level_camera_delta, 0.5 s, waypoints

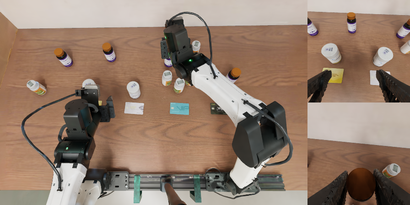R 61 578 458, -8 53 84, 99 -2 11, 40. L -209 614 226, 1 58 81, 100 0 -1, 70. Camera 788, -2 94 33, 100 2 0

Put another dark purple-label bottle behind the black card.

R651497422506530501460 L500500500500500500501
